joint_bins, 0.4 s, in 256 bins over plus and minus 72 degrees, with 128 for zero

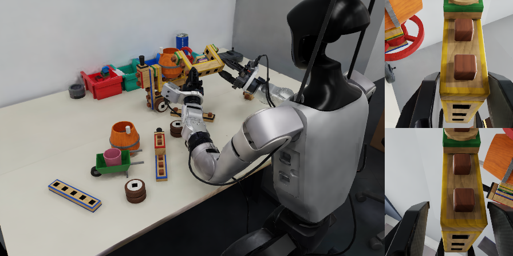R joints -32 -17 -1 11 97 22 17, 415 -87 195, 79 45 41, 46 1 -89, 44. L joints -39 16 -11 15 -98 14 -16, 422 32 197, 76 -53 39, -46 -1 89, 31. Camera -325 574 625, 67 -49 -57, -59 -81 0

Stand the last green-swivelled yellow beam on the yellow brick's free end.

141 95 124 127 134 157 151 141 130 134 129 127 127 139 120 0
